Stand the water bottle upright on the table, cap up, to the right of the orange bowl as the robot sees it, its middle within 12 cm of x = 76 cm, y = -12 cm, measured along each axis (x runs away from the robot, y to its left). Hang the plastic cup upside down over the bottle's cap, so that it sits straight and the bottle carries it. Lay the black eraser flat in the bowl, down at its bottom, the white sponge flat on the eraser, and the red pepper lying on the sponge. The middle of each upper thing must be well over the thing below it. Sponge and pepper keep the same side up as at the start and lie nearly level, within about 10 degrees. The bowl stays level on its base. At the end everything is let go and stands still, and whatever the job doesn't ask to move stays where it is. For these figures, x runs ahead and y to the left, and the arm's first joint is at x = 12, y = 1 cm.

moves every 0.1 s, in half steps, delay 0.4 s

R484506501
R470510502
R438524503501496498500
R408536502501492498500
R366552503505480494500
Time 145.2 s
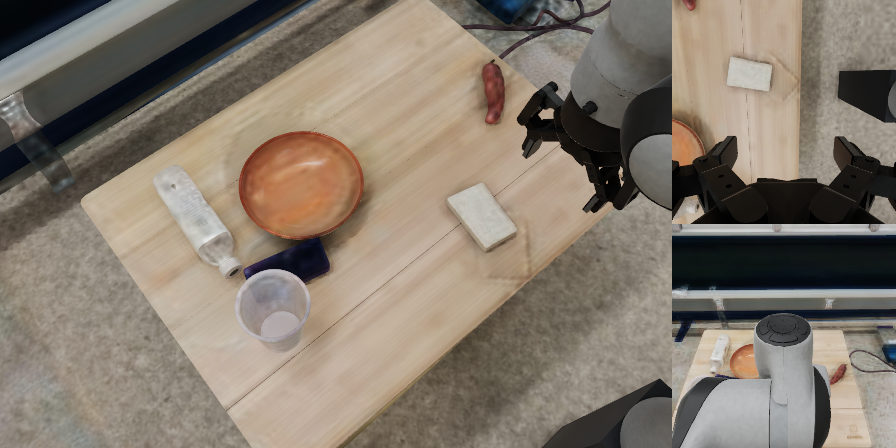C562 R561648340499600503562503421085e636566245

R340564505507468490500
R321570509511452486500
R318574514515442481500
R320574521519432479500
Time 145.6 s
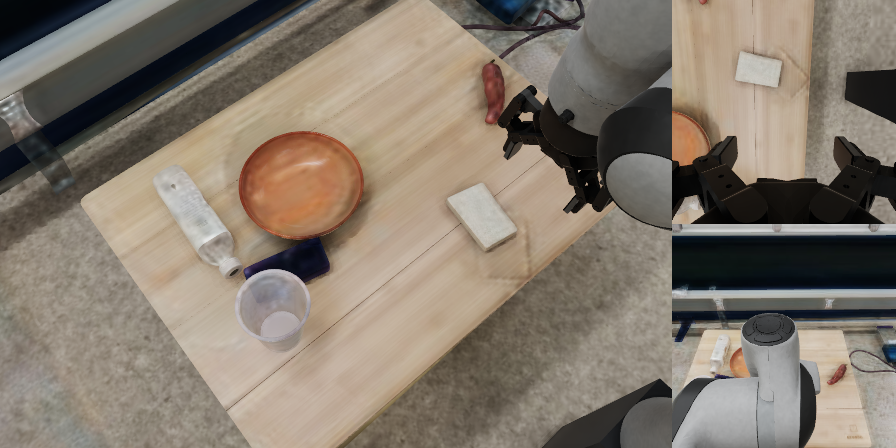C562 R554650341499600507565506424085e633564249

R322574525520428477500
R324574526520426477500
R322572525521424479500
R321572524521424479500
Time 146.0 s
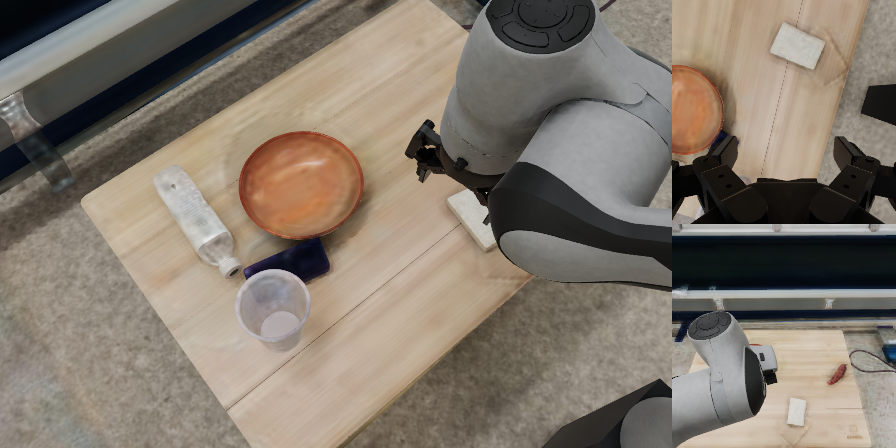C562 R530659341501599516581508442085e620559262

R319574522521422479500
R319574522521424479500
R316574523521424479500
R313576523522424481500
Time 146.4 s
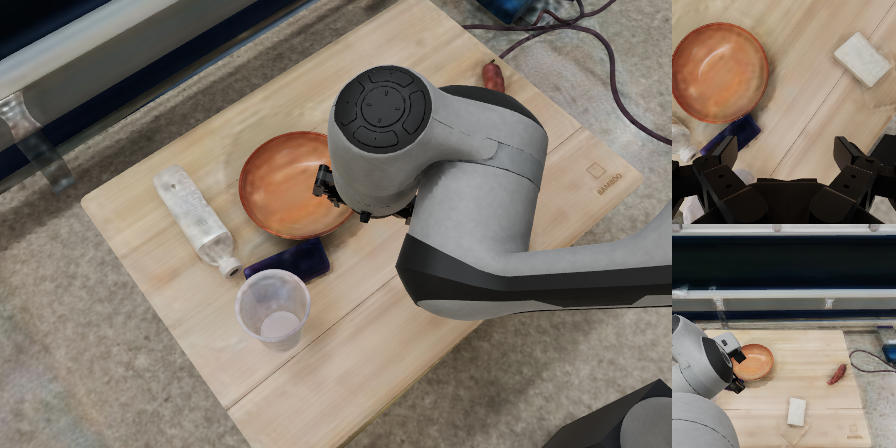C562 R506668343503595530597504478085e602559277

R311578524522424481500
R318580527521434483500
R326580530517444485500
R346580536513460490500
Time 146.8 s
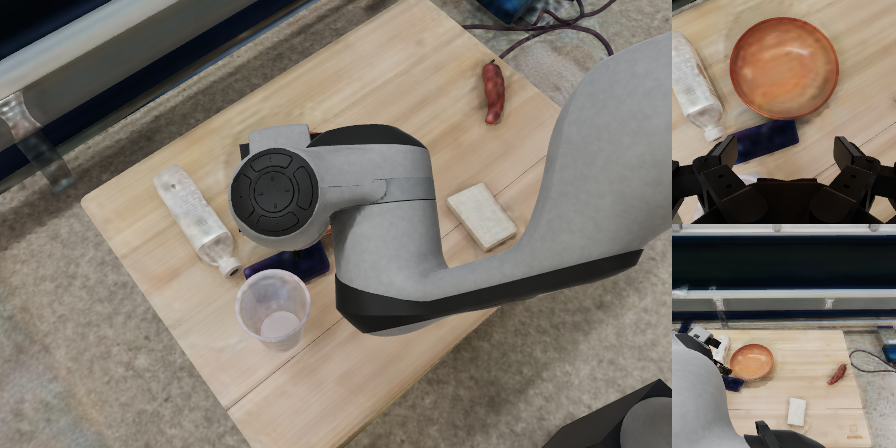C562 R482677344498590543598494517085e584565291

R366578541510472490500
R400576545508482493500
R429572549506488495500
R454558543505494496500
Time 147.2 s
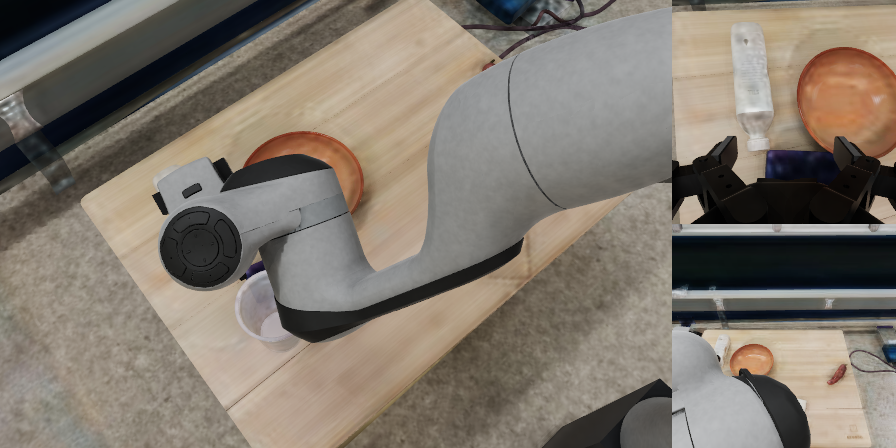C562 R458687346490586549587484547085e568576300

R466546537504496498500
R473526525506496499500
R476512515504494501500
R480504507504494501500
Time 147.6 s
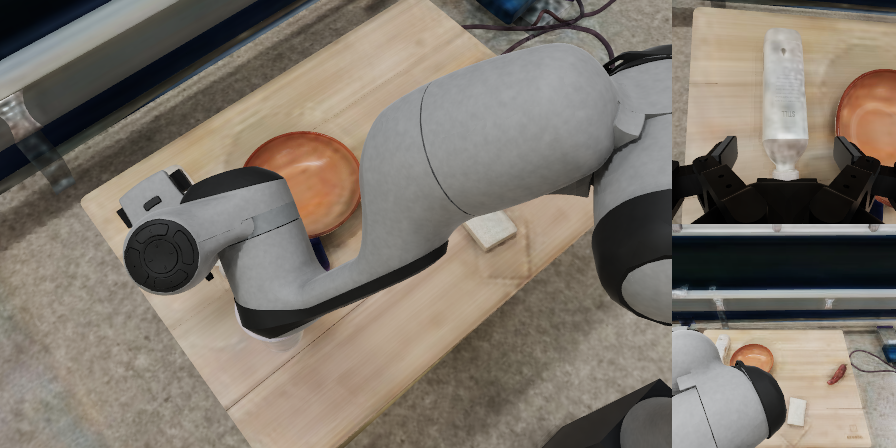C562 R446698350488586550582481554085e557588305

R484500505504496501500
R485500506
R488502506
R488502506
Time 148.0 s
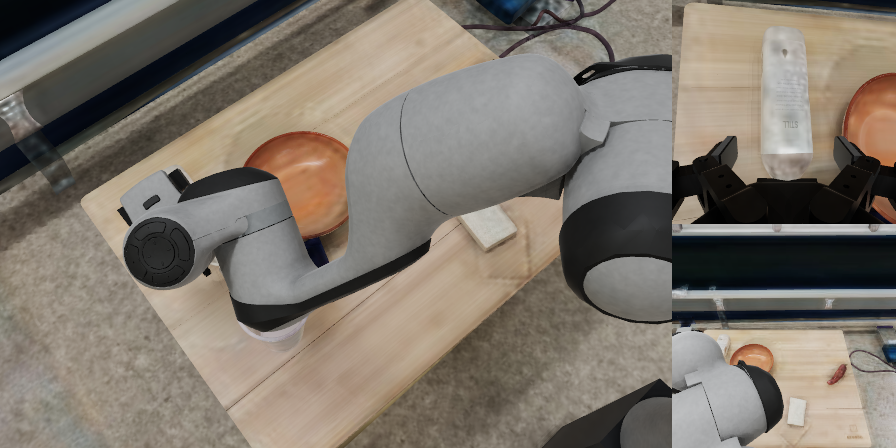C562 R444702354488586550582480554085e554593307

R488504506
R488504506
R490504507
R490504507
R490504507
R488504506
R488502506
R489504504
R489504504
R491504505
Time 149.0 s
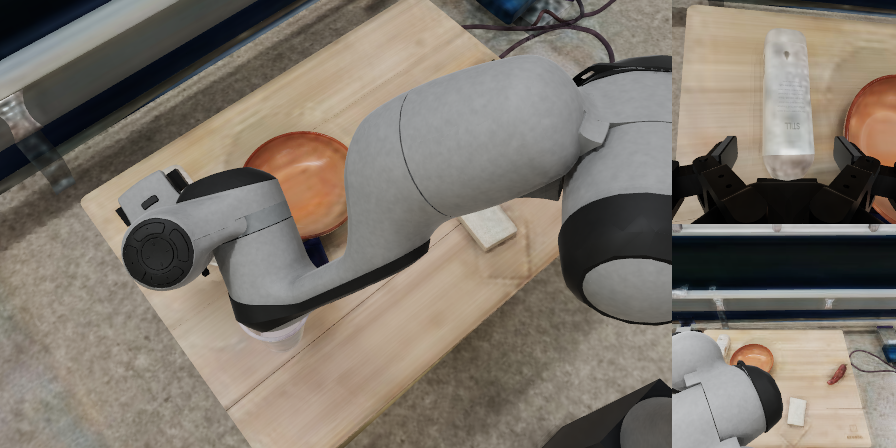C562 R444702354488585551582480554085e554593307

R491504505
R492504504
R492504504
R493504502
R493502502
R493502502
R493502502
R496502502
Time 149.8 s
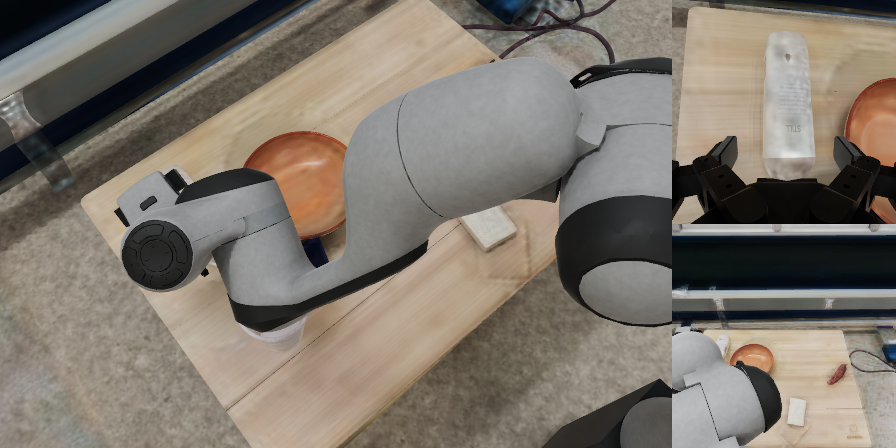C562 R443702354487585551581479554085e554593307

R496502502
R496500502
R498510509
R502522517
R500548530500496500500
R498572542
R493580542
R488580541
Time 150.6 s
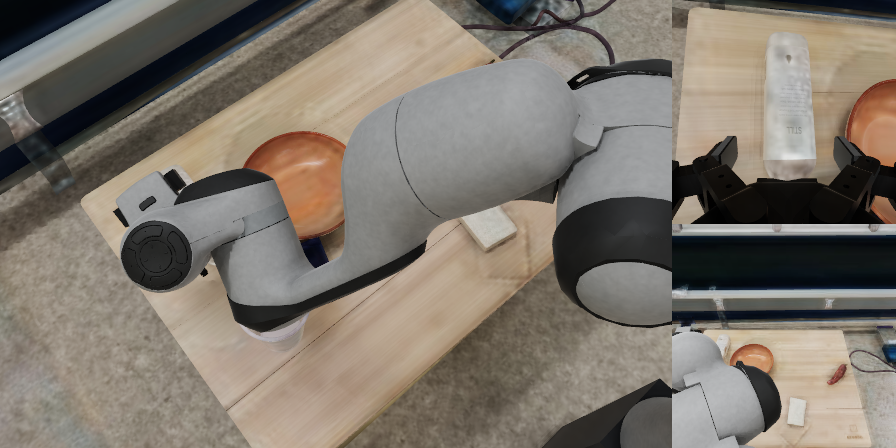C562 R443702354487585552581479554085e553594307

R486560532
R485542523
R485520513499500502460
R487506507500500503460
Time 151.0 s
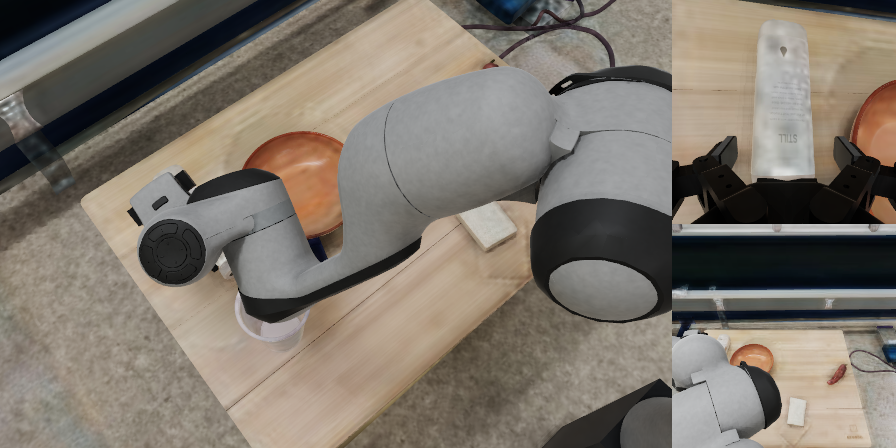C562 R444711360487585552580478555085e551599309

R491498505500498503460
R492496504499498502460
R495498504499500502460
R496498502500500500460
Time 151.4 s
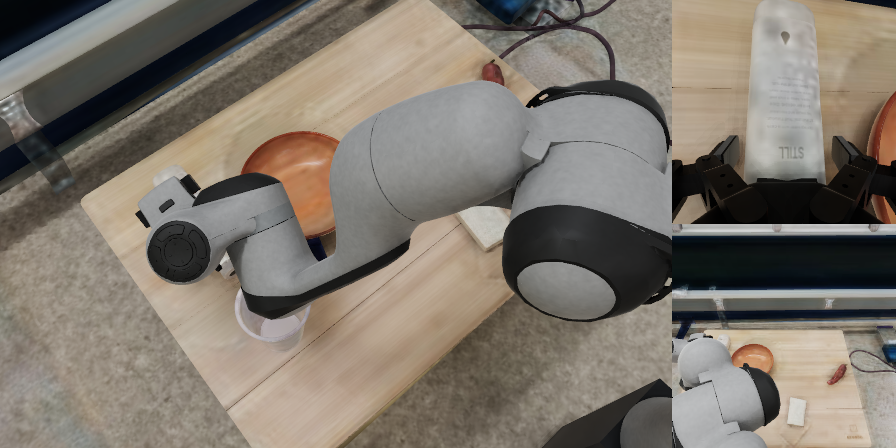C562 R443718363487585551580478555077e549604311

R496500502500500500460
R496500502500500500460
R496500502500500500460
hold
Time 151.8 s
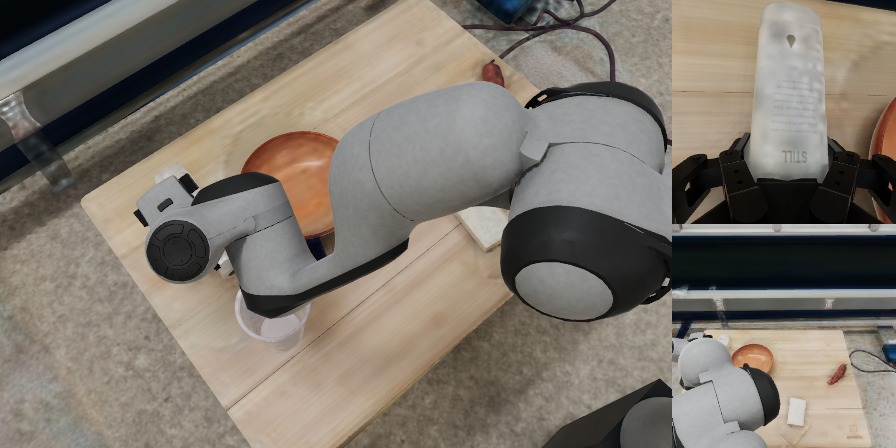C562 R442718363487585552580479556056e549605311

hold
hold
hold
hold
hold
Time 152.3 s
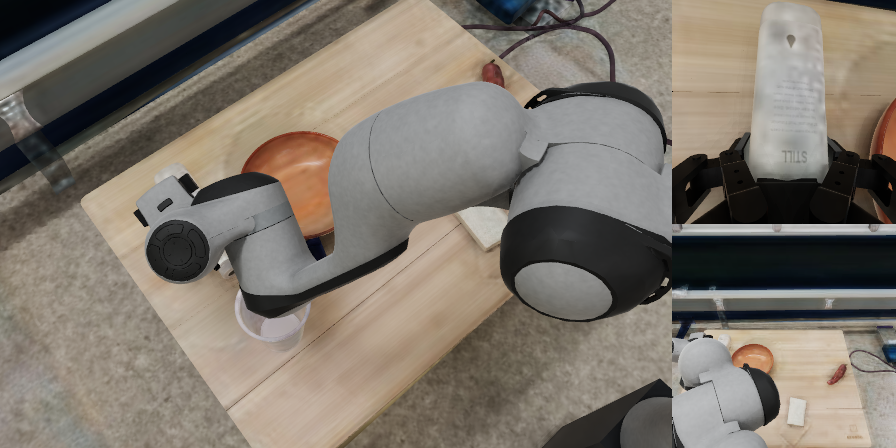C562 R442718363487585552580479556056e548605311

hold
hold
R501482498
R503466500
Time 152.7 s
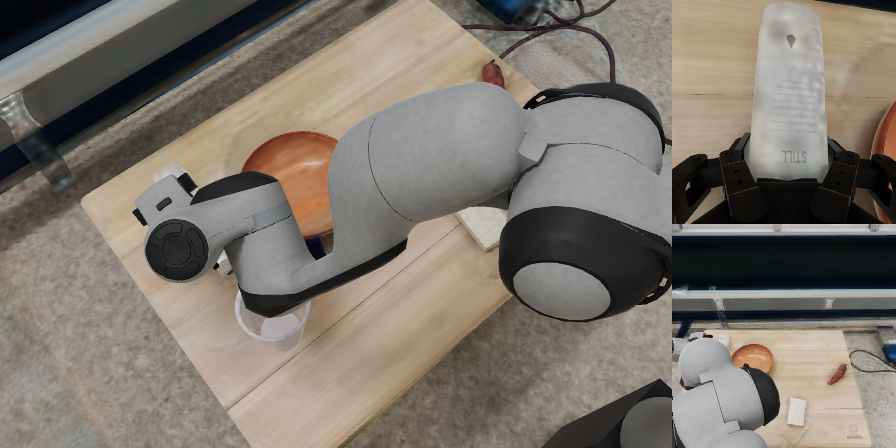C562 R442718363486585552580479556056e548605311

R504430501
R510396500498500496490
R520354503495494486490
R532324504490488477490
R558318517485478461490
R577324524480470447490
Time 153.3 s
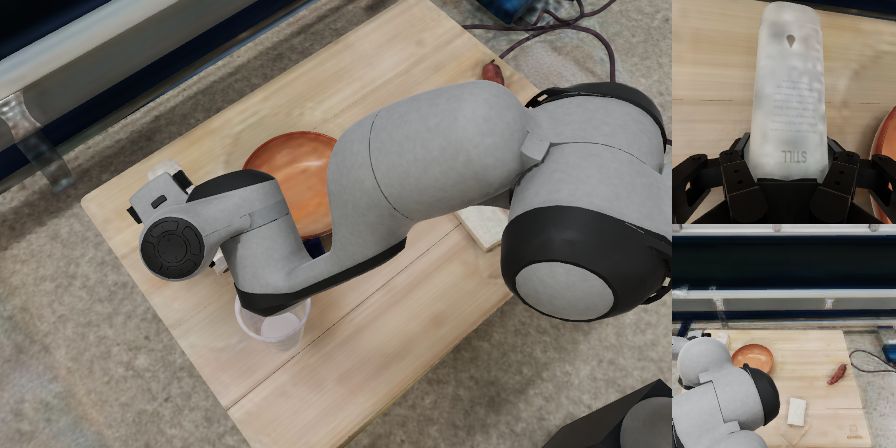C562 R440714363486584552580479556056e549604311

R598358537477462437490
R607390544476458433490
R614430552474458432490
R617454557473458434490
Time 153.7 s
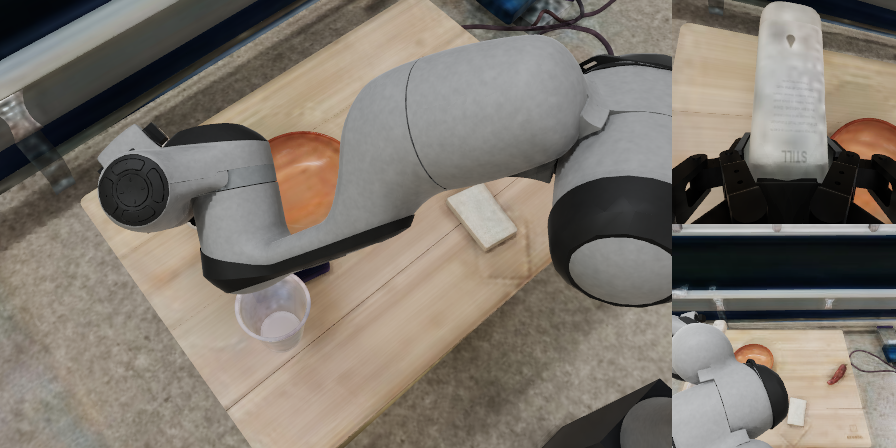C562 R443690366493587549572470563056e555595310

R618476560473458434490
R618488563473458434490
R616496566473458434490
R615498570473458434490
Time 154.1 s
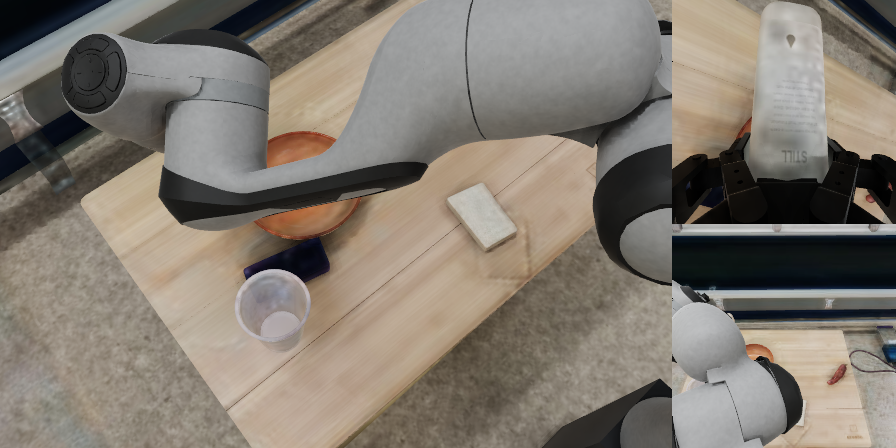C562 R459671376515589542544456578056e560589312

R616496576476456433490
R616494579478456433490
R618492580480456431490
R619490578480456431490
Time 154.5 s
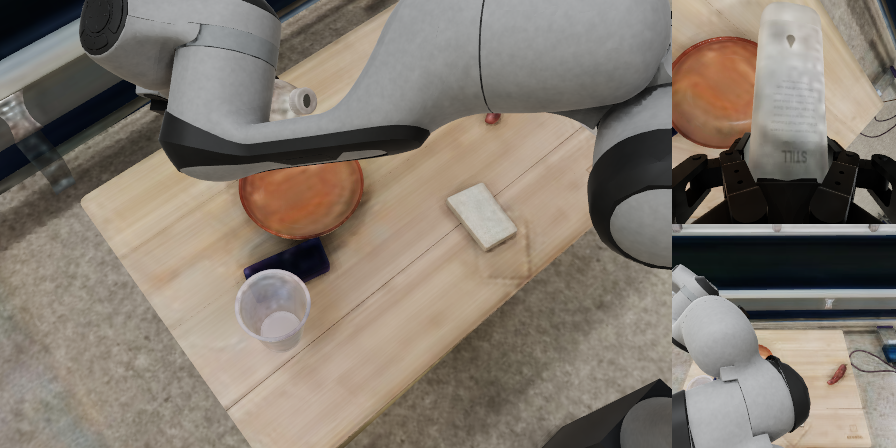C562 R478668386538585537509457590056e561591315

R626490582480458431490
R637494587480458431490
R641514586484464442490
R640534580485472453490
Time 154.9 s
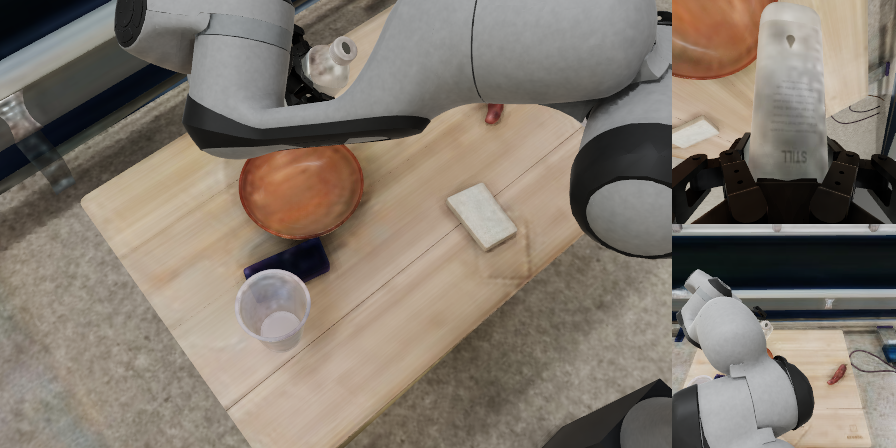C562 R496668399557573539475471592056e561594318

R613560559490480470490
R590576541493486482490
R557578518497490490490
R531576506499492494490
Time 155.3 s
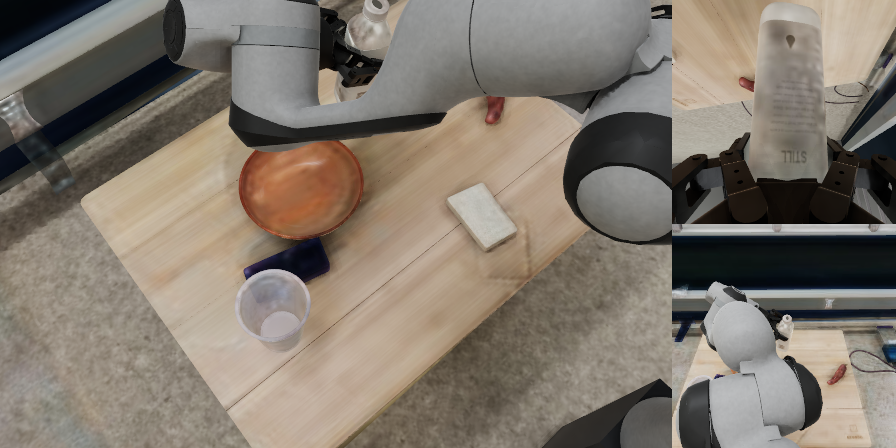C562 R514669414570556545451491587056e563595321

R514560498501494498490
R508546496
R507524498
R507508500
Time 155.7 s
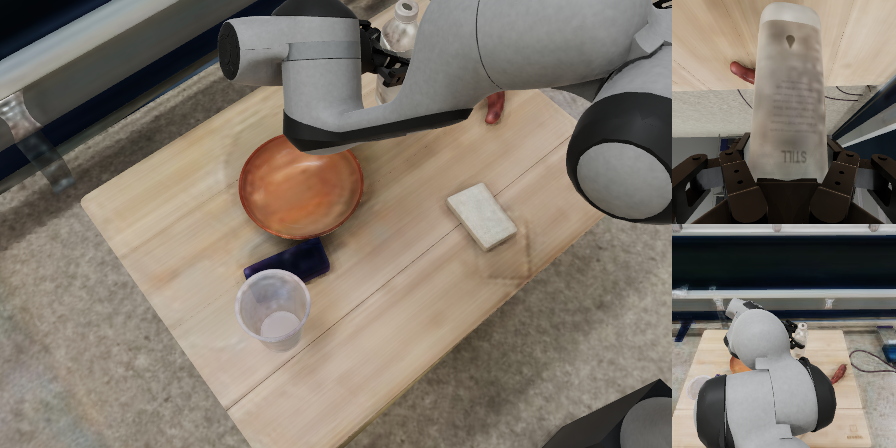C562 R527680421572551547445501584056e565596325

R507500500
R507498500
R507498500
R507498500
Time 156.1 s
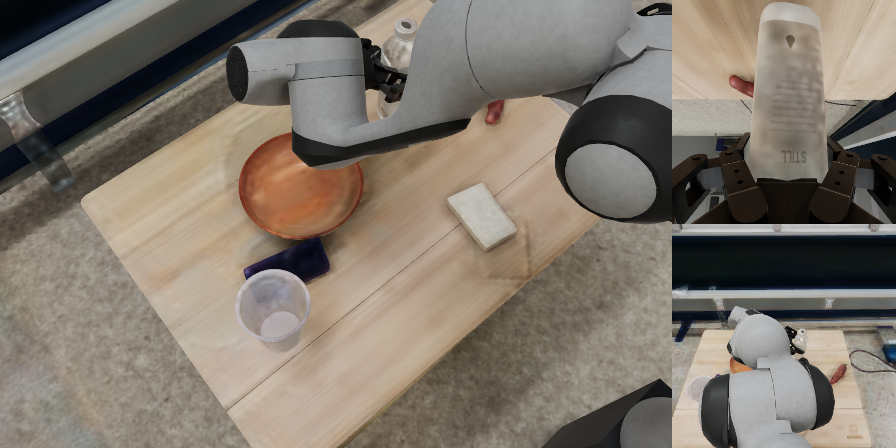C562 R527688421572551548444502583056e565598326

R508498499
R508496496
R506494495
R505492496
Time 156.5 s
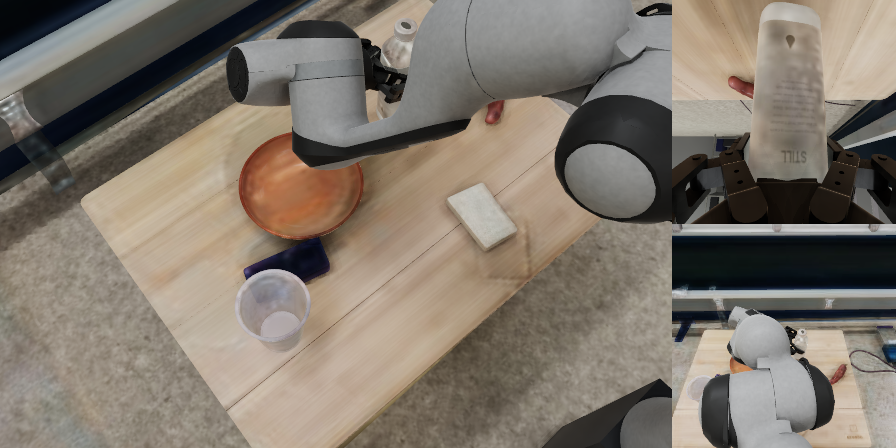C562 R527688421572551548444501583056e565598326

R504492495
R505492496
R504492495
R504492495
